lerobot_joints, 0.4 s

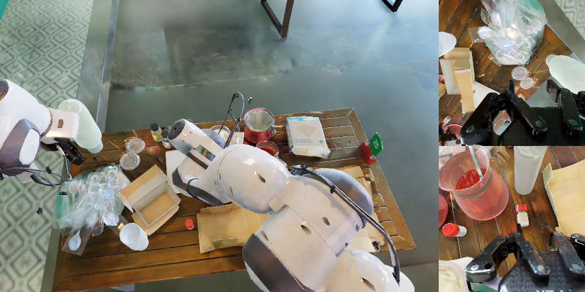R joints 56 29 -23 -113 -13 118 -37, 465 -67 87, -9 -51 -85, -98 21 -2, 39. L joints -47 -32 56 -134 30 122 38, 481 406 315, 18 1 -98, 74 66 14, 58. Camera 44 9 1053, 50 -2 -87, -7 -100 -2
{"right_j1.pos": 56.0, "right_j2.pos": 29.0, "right_j3.pos": -22.6, "right_j4.pos": -113.4, "right_j5.pos": -13.0, "right_j6.pos": 117.9, "right_j7.pos": -37.4, "right_grip.pos": 44, "left_j1.pos": -47.4, "left_j2.pos": -32.0, "left_j3.pos": 55.9, "left_j4.pos": -134.4, "left_j5.pos": 29.9, "left_j6.pos": 122.3, "left_j7.pos": 38.3, "left_grip.pos": 66}

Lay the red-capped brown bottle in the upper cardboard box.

{"right_j1.pos": 55.6, "right_j2.pos": 30.0, "right_j3.pos": -22.3, "right_j4.pos": -112.7, "right_j5.pos": -13.0, "right_j6.pos": 117.2, "right_j7.pos": -38.7, "right_grip.pos": 44, "left_j1.pos": -44.7, "left_j2.pos": -33.1, "left_j3.pos": 53.8, "left_j4.pos": -135.9, "left_j5.pos": 33.7, "left_j6.pos": 124.4, "left_j7.pos": 36.5, "left_grip.pos": 66}
